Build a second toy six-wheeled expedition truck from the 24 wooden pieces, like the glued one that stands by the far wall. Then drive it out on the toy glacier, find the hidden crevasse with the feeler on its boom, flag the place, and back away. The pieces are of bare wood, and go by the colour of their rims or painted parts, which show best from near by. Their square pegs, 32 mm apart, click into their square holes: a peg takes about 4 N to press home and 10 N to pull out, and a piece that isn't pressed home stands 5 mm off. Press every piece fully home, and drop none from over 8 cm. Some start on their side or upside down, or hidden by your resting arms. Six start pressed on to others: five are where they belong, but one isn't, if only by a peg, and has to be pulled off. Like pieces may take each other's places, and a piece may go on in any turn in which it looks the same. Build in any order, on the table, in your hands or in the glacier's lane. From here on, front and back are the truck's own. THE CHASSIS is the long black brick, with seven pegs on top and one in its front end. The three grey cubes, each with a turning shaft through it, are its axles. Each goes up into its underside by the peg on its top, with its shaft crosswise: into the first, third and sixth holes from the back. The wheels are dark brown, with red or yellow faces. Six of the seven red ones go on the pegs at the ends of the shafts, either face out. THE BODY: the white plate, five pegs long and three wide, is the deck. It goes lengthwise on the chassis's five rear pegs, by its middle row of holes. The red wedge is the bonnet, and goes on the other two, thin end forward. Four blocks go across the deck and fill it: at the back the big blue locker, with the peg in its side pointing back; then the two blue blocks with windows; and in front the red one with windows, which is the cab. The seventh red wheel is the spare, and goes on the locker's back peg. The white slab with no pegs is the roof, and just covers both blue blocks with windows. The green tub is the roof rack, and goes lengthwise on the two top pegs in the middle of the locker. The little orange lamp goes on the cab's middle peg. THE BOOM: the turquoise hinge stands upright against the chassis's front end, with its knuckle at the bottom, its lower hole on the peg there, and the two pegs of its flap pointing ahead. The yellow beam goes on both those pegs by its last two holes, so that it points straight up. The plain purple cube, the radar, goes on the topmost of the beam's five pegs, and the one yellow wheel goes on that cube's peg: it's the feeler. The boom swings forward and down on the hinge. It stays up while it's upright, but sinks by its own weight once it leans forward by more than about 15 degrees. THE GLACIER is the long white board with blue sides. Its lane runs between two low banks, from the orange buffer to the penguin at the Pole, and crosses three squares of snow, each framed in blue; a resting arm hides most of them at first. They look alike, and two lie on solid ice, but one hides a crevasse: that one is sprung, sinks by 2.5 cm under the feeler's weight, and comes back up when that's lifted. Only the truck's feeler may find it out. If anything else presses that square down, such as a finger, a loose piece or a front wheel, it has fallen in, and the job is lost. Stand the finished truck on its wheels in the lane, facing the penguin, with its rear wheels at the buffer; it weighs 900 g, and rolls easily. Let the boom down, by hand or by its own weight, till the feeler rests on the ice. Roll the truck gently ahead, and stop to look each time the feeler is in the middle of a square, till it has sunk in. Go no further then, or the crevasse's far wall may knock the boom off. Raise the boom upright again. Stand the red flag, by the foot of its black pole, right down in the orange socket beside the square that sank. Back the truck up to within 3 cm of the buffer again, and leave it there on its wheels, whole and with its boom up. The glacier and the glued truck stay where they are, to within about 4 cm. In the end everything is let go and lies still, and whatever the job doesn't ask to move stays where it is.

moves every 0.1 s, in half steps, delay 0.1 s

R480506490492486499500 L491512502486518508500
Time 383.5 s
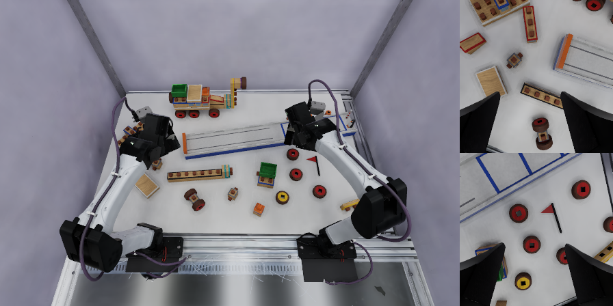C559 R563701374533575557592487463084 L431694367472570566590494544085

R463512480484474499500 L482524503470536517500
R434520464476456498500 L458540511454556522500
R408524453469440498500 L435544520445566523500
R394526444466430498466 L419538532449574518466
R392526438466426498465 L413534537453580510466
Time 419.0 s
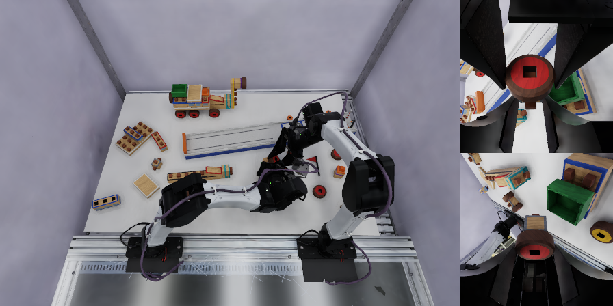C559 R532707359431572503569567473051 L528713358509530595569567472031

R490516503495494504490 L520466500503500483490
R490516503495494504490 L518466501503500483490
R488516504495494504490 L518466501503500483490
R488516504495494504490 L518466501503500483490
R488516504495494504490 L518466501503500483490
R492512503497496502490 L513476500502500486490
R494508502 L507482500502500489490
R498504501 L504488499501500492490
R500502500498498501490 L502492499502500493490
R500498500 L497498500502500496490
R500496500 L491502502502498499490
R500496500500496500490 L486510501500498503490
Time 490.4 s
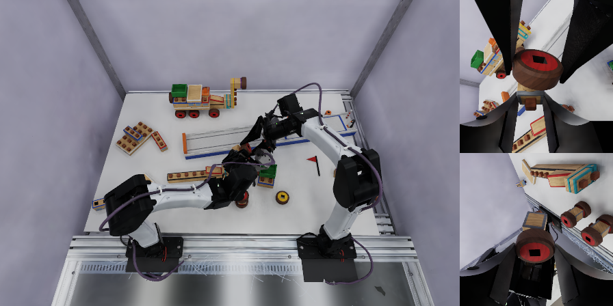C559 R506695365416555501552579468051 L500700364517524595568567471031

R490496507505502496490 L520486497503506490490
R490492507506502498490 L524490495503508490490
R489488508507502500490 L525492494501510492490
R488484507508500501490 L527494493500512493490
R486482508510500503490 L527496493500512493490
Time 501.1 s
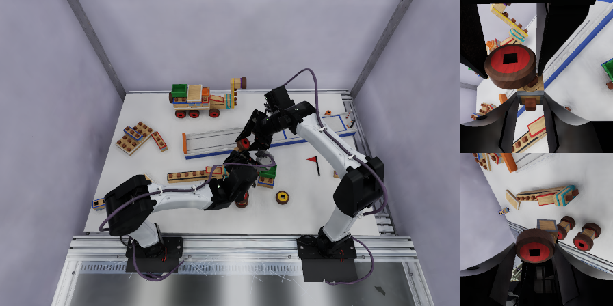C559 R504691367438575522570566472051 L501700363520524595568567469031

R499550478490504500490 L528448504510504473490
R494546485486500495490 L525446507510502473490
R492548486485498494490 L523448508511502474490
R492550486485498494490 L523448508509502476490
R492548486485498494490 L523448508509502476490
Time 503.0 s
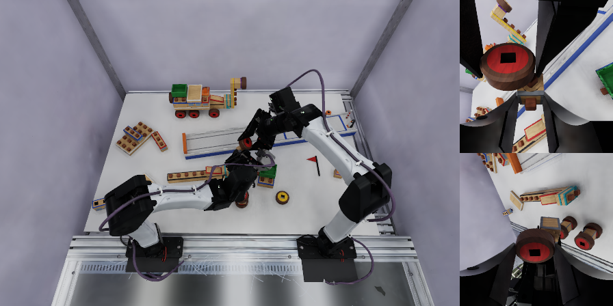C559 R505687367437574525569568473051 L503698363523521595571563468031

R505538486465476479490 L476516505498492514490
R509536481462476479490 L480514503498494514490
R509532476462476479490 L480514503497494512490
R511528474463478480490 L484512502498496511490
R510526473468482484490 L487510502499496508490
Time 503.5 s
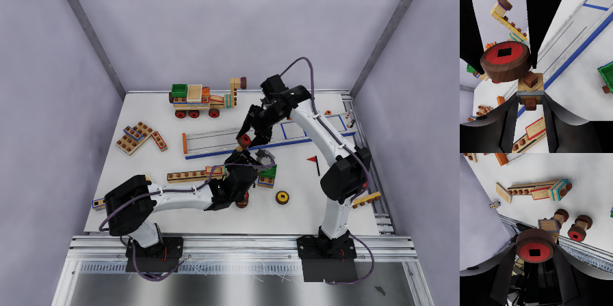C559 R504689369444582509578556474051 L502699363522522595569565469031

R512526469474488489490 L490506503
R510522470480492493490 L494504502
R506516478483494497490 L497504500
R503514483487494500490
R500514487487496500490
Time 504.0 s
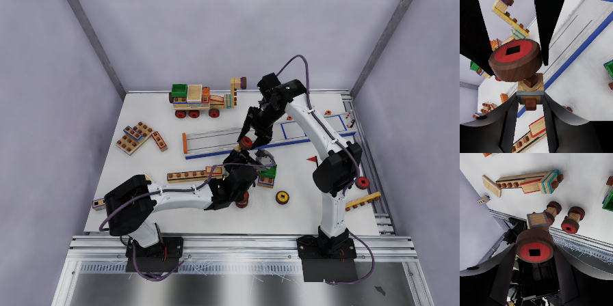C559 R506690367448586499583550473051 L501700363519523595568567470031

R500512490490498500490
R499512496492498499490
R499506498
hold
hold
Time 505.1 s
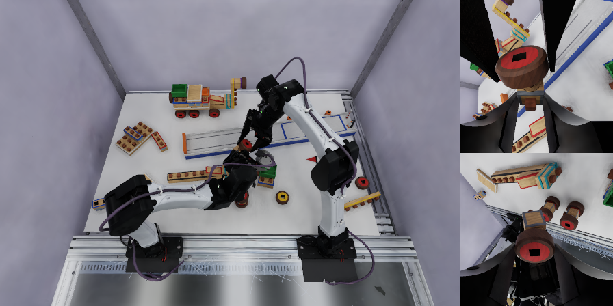C559 R506692365449586494583548472051 L501700363519523595568567470031

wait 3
R498504501
R498510501500504500490
R494514502 L510488500501502492490
R491518504502502499490 L520478500504506485490
R497516502 L518474501504504485490
R503516500500502497490 L512474503505502486490
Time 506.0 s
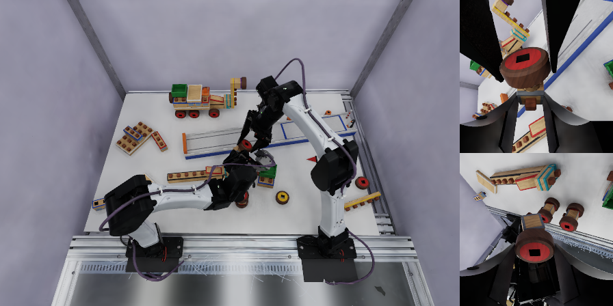C559 R506693366449586494583548472051 L501700363519523595568567470031

R507520500501502494490 L509472506505500486490
R509520498498502491490 L506466508506498485490
R512522496499502488490 L506462508508496484490
R515524496499502488490 L505460506508496484490
R510518490497502490490 L509464506508498484490
R504512482495500494490 L511468504506500485490
R502510479494500495490 L512468506506500485490
R501508474494500495490 L512470506505500486490
R503508473492500496490 L512470506505500486490
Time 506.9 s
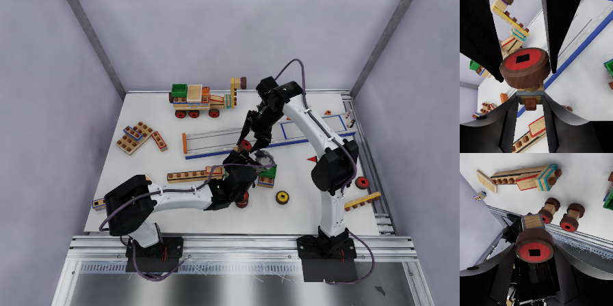C559 R505694366448585494583549472051 L501700363519523595568567470031

R501508472492500496490 L512470506506500485490
R502510476501506502490 L512470506506500485490
R502514476508514507490 L514468505505500484490
R502516479514520512490 L514468505505500484490
R500518483518524514490 L514466505505500484490
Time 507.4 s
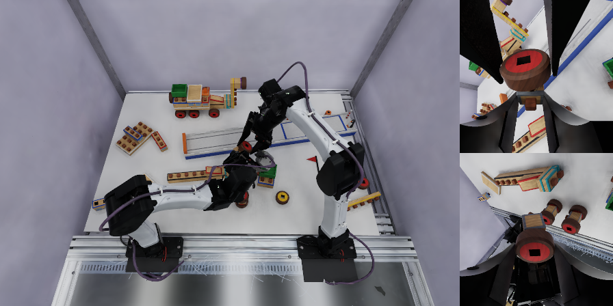C559 R506694365444583499580553471051 L501701363520524595568567469031

R496522488519524516490 L512466506505500484490
R494528489516524515490 L512466506506500485490
R491530492516524515490 L516464505505502484490
R485534494514524515490 L522462503506504481490
R484536495507518510490 L527458503505506479490
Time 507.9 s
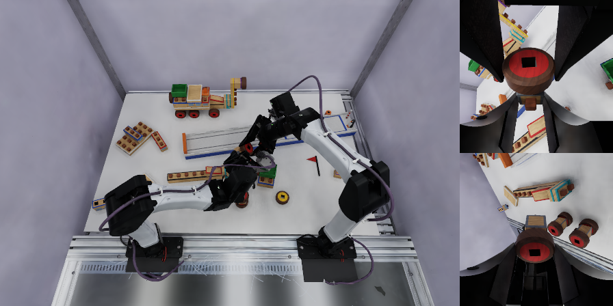C559 R507694363436574521568567470051 L501700363520523595568567470031

R480534500502510503490 L534456499506510478490
R479534498 L539452499507510475490
R482536496 L538454497505512476490
R484536495490494490490 L541456495506512478490
R483536497484488482490 L541456495503514478490
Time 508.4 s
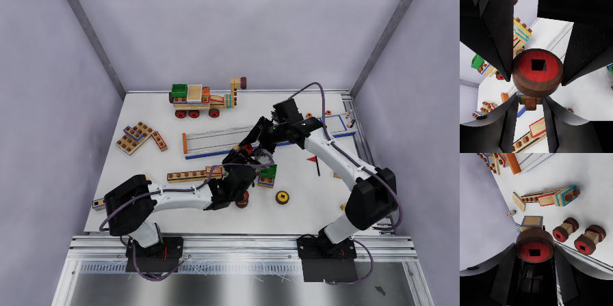C559 R506694364433569528562572469051 L500699364518522596570566472031

R483536497484490482490 L541458495505514479490
R486536495488490484490 L542458493505514479490
R490538490494494489490 L547458490503518478490
R492538489494496489490 L549458489503518478490
R492538489494496489490 L549460489505518479490
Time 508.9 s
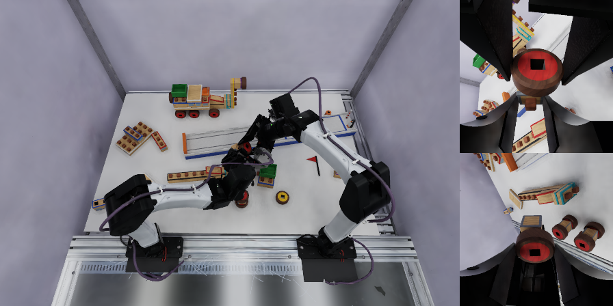C559 R505693365435572522565569468051 L499699365516521596570566474031

R492538489494496489490 L547460490505516479490
R492538489494496489490 L547460490505516479490
R490538490493496490490 L547460490505516479490
R494528492495498494490 L538472491502514486490
R498518494496498495490 L531482492500512490490
R500512497498500497490 L526488491498512494490
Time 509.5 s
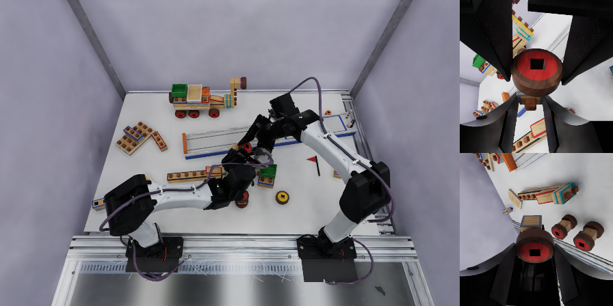C559 R506693365435573522566568468051 L499699364517521596570566473031

R500508497 L521494492498510497490
R502502499500500497490 L517500493497508500490
R501498502502500499490 L512504493497506502490
R501496502 L508506494495506504490
R502494503 L508508494495506504490
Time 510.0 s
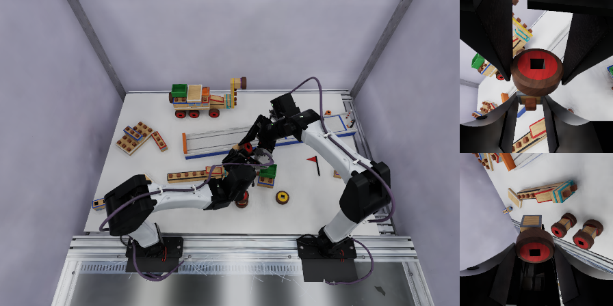C559 R506693364435573521565568467051 L500699364518521596570566472031

R504492502 L508508494496506505490
R502494499506500495490 L505508494496504505490
R499496496507498492490 L504510495496504505490
R499496498507498492490 L502510496496504505490
R499496498507500492490 L502510496496504505490
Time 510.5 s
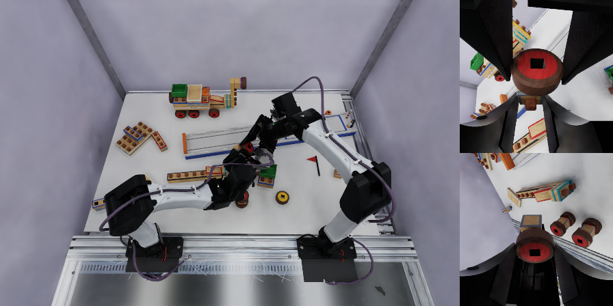C559 R507693364436574521566567467051 L501699364519521596570565471031

R496498501506500495490 L498510497496502505490
R494498499506500495490 L498512497498502507490
R493498500508498497490 L496510498498500507490
R493496500506498498490 L496510498498500507490
R494494502 L496508498
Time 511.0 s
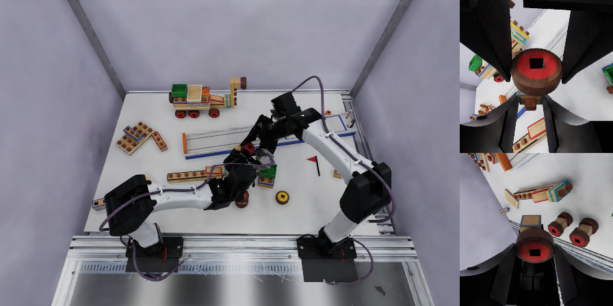C559 R508693364438575521568566467051 L501699364520522595570565470031

R494492502 L496506498
R494492502 L497504500
R496492501 L497504500
R497494502 L497504500
R497494502 L496502501
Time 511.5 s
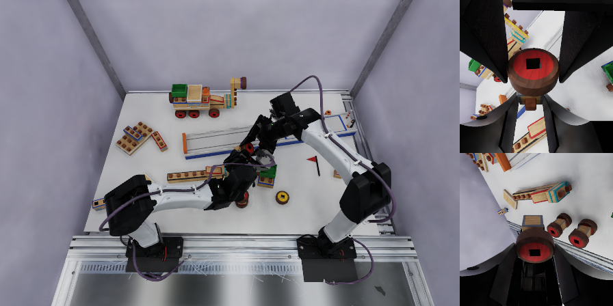C559 R507693364438576522569565468051 L501700363521523595569566469031

R497494502 L496502501
R497494502 L496502501
R498496501 L496502501
R498496501 L496502501
L494502502
L494502502
L494502502
L496502501
L496502501
L496502501
L496502501
L496502501
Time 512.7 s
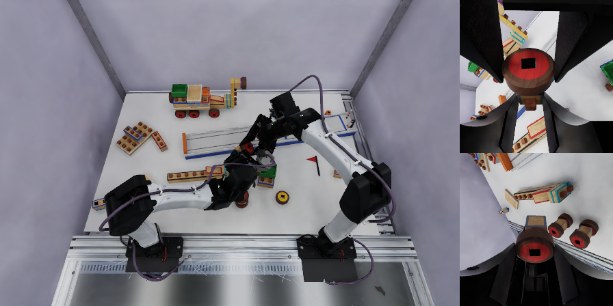C559 R507693364438575522568566469051 L502700363521523595568566469031

L496502501
hold
R504504499
R504504499
R504504499
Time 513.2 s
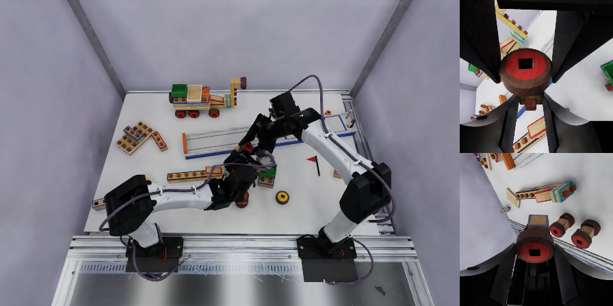C559 R506692364436574522568567470051 L502700363521523595568566469031

R507508500496506498490
R507512500493510498490
R507512500495510496490
R508512497495508496490
R509512498498506497490
R509514498498506497490
R509516498498506494490
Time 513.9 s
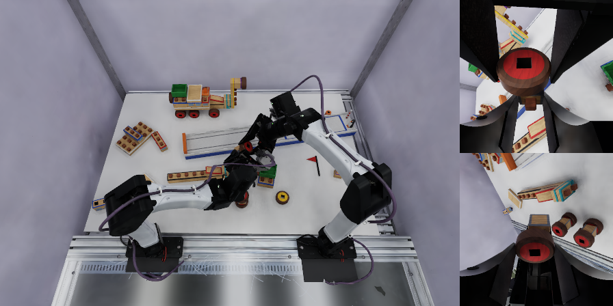C559 R506691364436574523566567467051 L502699363521523595569566469031

R509518498498504494490
R509518498496504495490
R506514498
R504508499
hold
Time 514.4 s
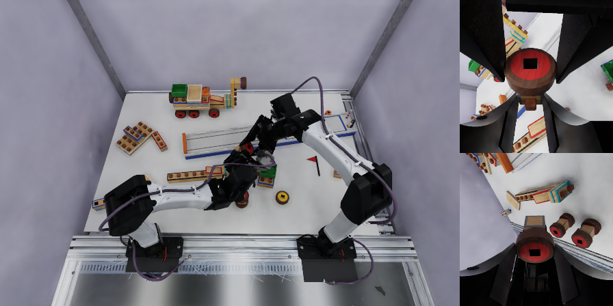C559 R507693364438575523567566465051 L502700363521523595568566469031

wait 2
R497500500502498499490
R496498501504494499490
R497498500504494499490
R497498500504496499490
hold
R497498500
R497498500
R496498501
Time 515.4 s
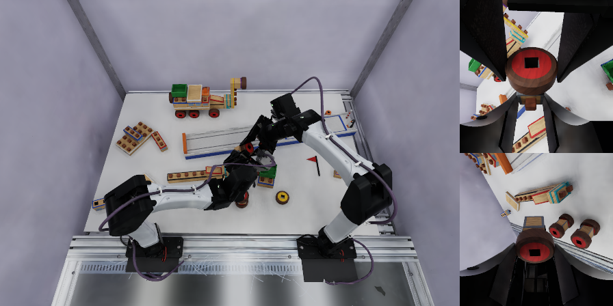C559 R507693364438575523567566466051 L502700363521523595568566469031

R496496501
R496496501
R497496500
R497496500
R497496500
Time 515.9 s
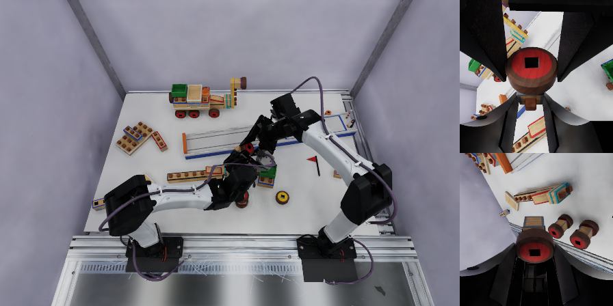C559 R507693364438575524568566467051 L501700363521523595568566469031

R497496500
R498496501
R498496501
R498496501
R498496501
R498496501
R498496501
R498496501
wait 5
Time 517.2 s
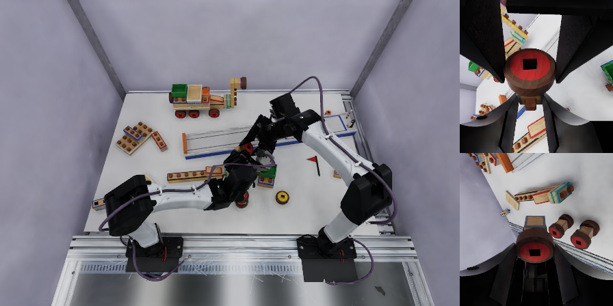C559 R507693364438575524568566468051 L502700363521523595569566469031

R497510500497500500490 L512486499502504493490
R495518496496500498490 L523472498504506485490
R495518496 L523472498504506485490
R494526495495498496490 L528462497506508481490
R495532494492498496490 L532456496506510478490
R494538492491498494490 L539450496507512475490
R494538492491498494490 L538450497507512475490
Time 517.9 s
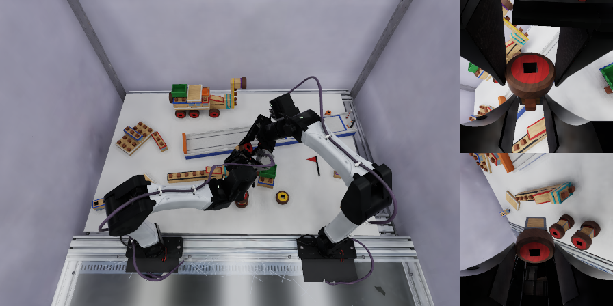C559 R506693364438575524568567469051 L502698363522522595570565469031

R494542492491498494490 L539444496507512472490
R493544490490498493490 L544440495509512471490
R493548490490498493490 L548434494509514468490
R492550489487498492490 L550432493509514466490
R492554489487498492490 L552428494511516464490
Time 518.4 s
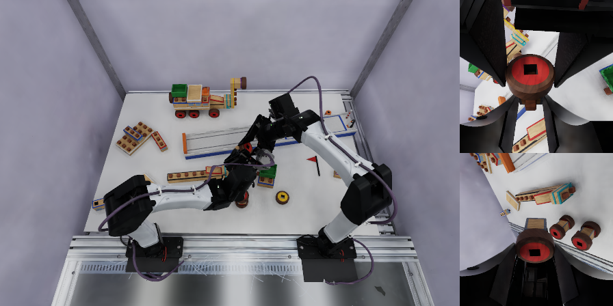C559 R506693364438574524568567469051 L502698363522521595571564470031

R490556487487498492490 L557422493510516463490
R490556487487498492490 L557422493510516463490
R492556489487498492490 L557422493511516462490
R492556489486498491490 L557424493510516463490
R492556489486498491490 L557424493510518463490
R493556488487498492490 L557422493510518463490
R493556488487498492490 L557422493510518463490
R493556488487498492490 L555424494510516463490
R493556488484498492490 L555424494510516463490
R490550490485494484490 L561412492512518456490
R487546490483492477490 L566404491514520452490
R486546491484492475490 L567402490514520452490
R488548491484490485490 L564406490513520453490
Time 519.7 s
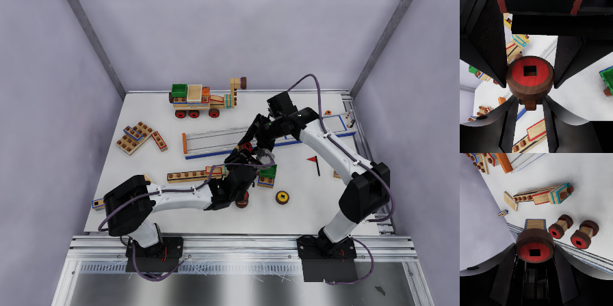C559 R506692364441577523571564469051 L503697363522520596571563471031

R488554491482490493490 L564410490512522456490
R490560490484492502490 L563416488512522459490
R492562489485494506490 L563416488512522459490
R491562484488498507490 L563416488512522459490
R491564482492502503490 L563416488512522459490
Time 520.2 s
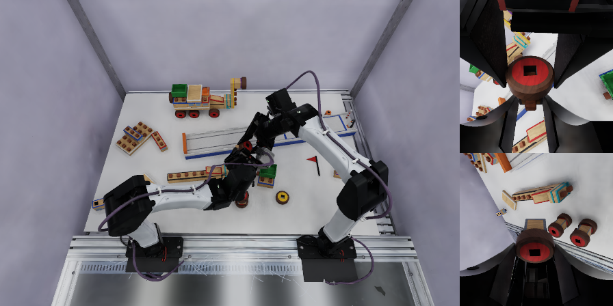C559 R506691364440577522571564470051 L503696364522519596572563471031

R491562482494504495490 L563416488511522457490
R490560483492504489490 L563414491511520454490
R485558486487500482490 L561414492510520453490
R484556489485498479490 L560414493510520453490
R484556489483494483490 L560414493511520454490
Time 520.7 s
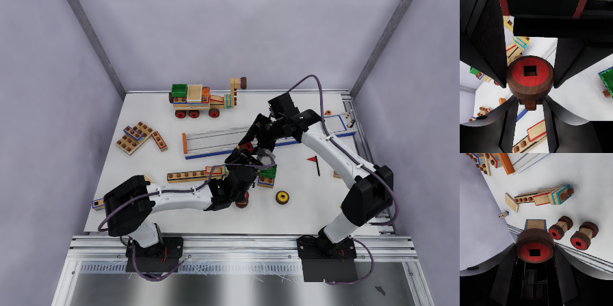C559 R506691364441576527570565470051 L503696363522519596571564470031

R484556492479490488490 L560414493511520454490
R486560491482492496490 L560416493511520454490
R487560490484494499490 L560416493512520456490
R489560488486494501490 L561416492511520457490
R489562488486494501490 L561416492512520459490
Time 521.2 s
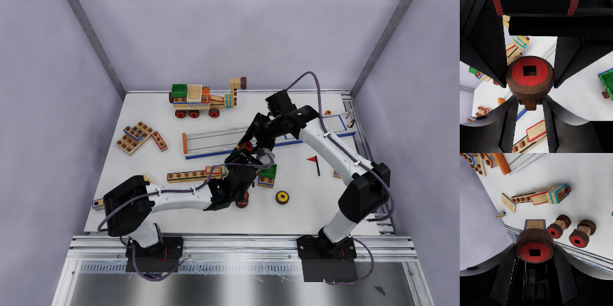C559 R506691364443578525572562469051 L503696363522519596572562471031

R489562488486494498490 L561416492512520459490
R489560488485494496490 L561416492511520457490
R489560488485494496490 L561416492511520457490
R489560488485494496490 L561416492511520457490
R489560488485494496490 L561416492511520457490
R489560488485494496490 L561416492511520457490
R494536492490496497490 L550434493509516466490
R502516496494498499490 L539446496509514471490
R506502498499500498490 L532458496507512475490
R507494500500500500490 L529462496506510478490
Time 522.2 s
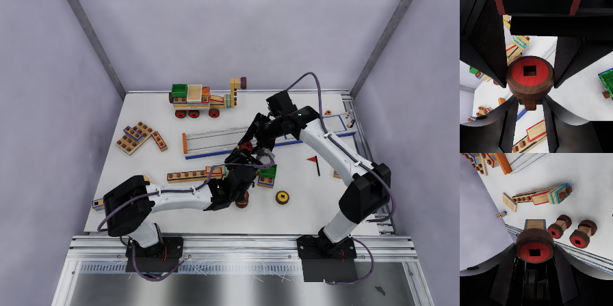C559 R506691364442578525571563469051 L503696363522519596572563471031

R506498498 L520474497504508482490
R504504499 L513486498502506489490
R503508500 L509498498500504493490
R503510500 L506502501499504496490
R503510500 L503508500498502497490
R503510500 L498512501499502498490
R503510500 L496518501498500501490
R503510500 L491522502497500502490
R502510499 L491522502
R500510497 L493522500
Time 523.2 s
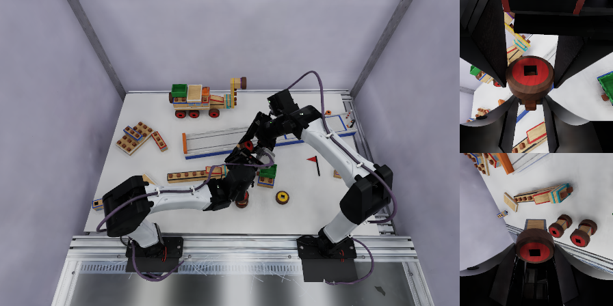C559 R507689364442577526571564470051 L504694363523517596573562471031

R499510498 L491522502
R499508498 L491522502
R499508498 L491522502
R499508498 L491522502
R499508498 L491520502
R499506498 L491518502
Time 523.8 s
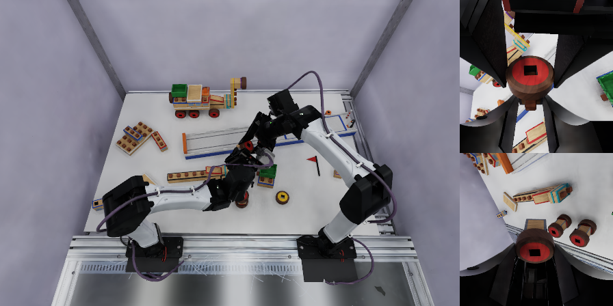C559 R507690364442577525572563470051 L504695363524517596573561471031

L494516502
L496512501
L496510501
L496510501
L496510501
L496510501
L496508501
L496508501
L496508501
L496508501
L496508501
L496508501
L496508501
L496506501
L496506501
L496506501
L497506500
R506494501 L493510500
R510490500 L490514503500500500490
R510490500 L491514502
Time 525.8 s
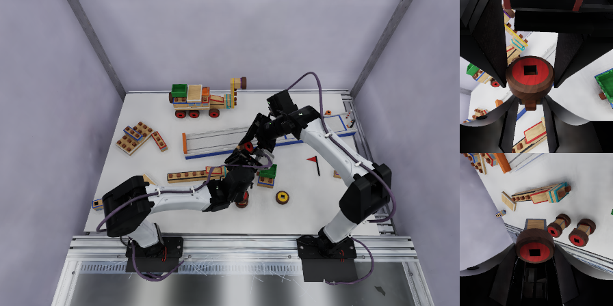C559 R507691363442578524572563470051 L504696363525518595573561470031

R509490498 L491512502
R507486500 L490510503
R507486500 L490510503
R507486500 L488508501
R507486500 L488508501
